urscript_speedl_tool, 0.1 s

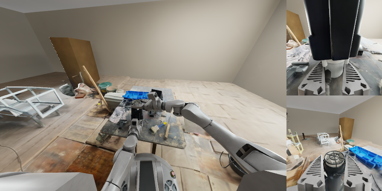R -58 393 552, -79 29 54, 56 -1 83, 92. L -55 601 548, 5 37 93, 100 0 -6, 78. Base. Camera 632, 0 50 87, 100 0 0

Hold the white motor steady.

speedl(in_tool([-0.006, -0.001, 0.001, 0.00, 0.00, 0.00]), a=5) # right
rq_move(0) # right
speedl(in_tool([0.000, 0.024, -0.002, -0.04, 0.00, 0.00]), a=5) # left
rq_move(5) # left
set_base([0.000, 0.000, 0.00])
